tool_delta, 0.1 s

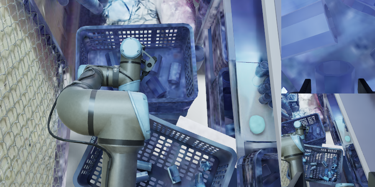R 135 378 -53, 14 89 44, 96 -2 -27, 88. L -26 1431 527, 3 99 16, -54 15 -82, 68. Camera 1205, 0 97 26, 100 0 0

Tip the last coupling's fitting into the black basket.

L512497473500500502499
